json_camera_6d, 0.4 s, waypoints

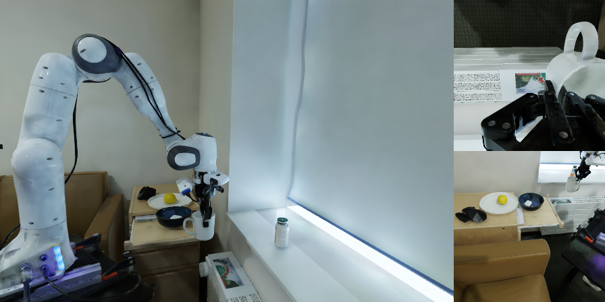R -83 279 936, -1 98 19, -26 -18 95, 6. Camera 709, 0 -99 -13
{"arm": {"position": [-0.083, 0.279, 0.936], "rotation": [-0.965, 0.039, -0.260, -0.263, -0.183, 0.947], "gripper": 0.006}}

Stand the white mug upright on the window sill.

{"arm": {"position": [0.045, 0.258, 0.817], "rotation": [-0.990, 0.013, -0.141, -0.141, -0.202, 0.969], "gripper": 0.000}}
